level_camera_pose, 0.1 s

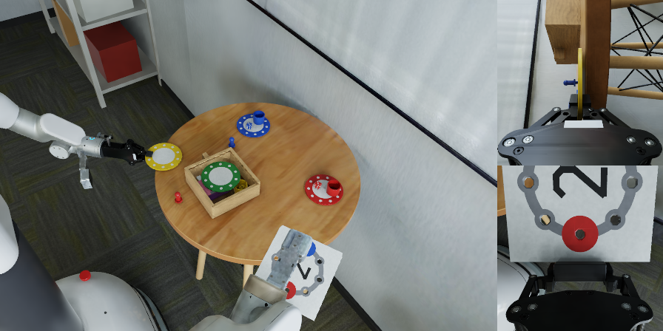R 72 784 311, 21 90 37, 88 0 -48, 50. L -277 904 824, 99 5 -13, -5 100 0, 4. Camera 911, 2 75 66, 100 -2 0
R518696328521590537588500452050 L431726456599505487495600500004

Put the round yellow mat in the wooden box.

R518696328521590537588500452008 L434717454599507487493600500000
